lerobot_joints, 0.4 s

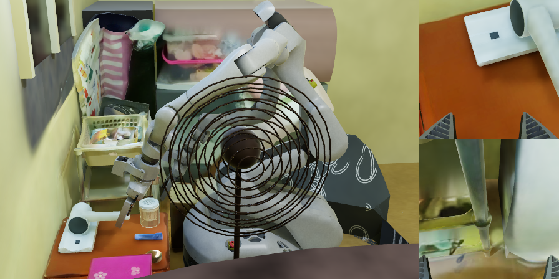R joints -67 1 0 -102 0 -55 0, 437 -218 -297, 51 2 -86, 0 -100 -2, 119. L joints -69 76 153 -92 -94 31 -4, 532 446 -64, 39 -12 -91, -23 -97 3, 68. Base. Camera 314 1911 742, -4 -94 -34, -100 5 0
{"right_j1.pos": -67.0, "right_j2.pos": 0.9, "right_j3.pos": -0.2, "right_j4.pos": -102.4, "right_j5.pos": 0.3, "right_j6.pos": -54.7, "right_j7.pos": -0.1, "right_grip.pos": 99, "left_j1.pos": -68.6, "left_j2.pos": 75.6, "left_j3.pos": 152.7, "left_j4.pos": -91.8, "left_j5.pos": -94.4, "left_j6.pos": 30.7, "left_j7.pos": -4.2, "left_grip.pos": 56, "forward.pos": 0.0, "left.pos": 0.0, "turn_left.pos": 0.0}

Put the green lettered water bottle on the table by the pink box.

{"right_j1.pos": -67.0, "right_j2.pos": 0.9, "right_j3.pos": -0.2, "right_j4.pos": -102.4, "right_j5.pos": 0.3, "right_j6.pos": -54.7, "right_j7.pos": -0.1, "right_grip.pos": 99, "left_j1.pos": -74.7, "left_j2.pos": 56.5, "left_j3.pos": 135.2, "left_j4.pos": -94.8, "left_j5.pos": -113.1, "left_j6.pos": 48.6, "left_j7.pos": 6.3, "left_grip.pos": 57, "forward.pos": 0.0, "left.pos": 0.0, "turn_left.pos": 0.0}
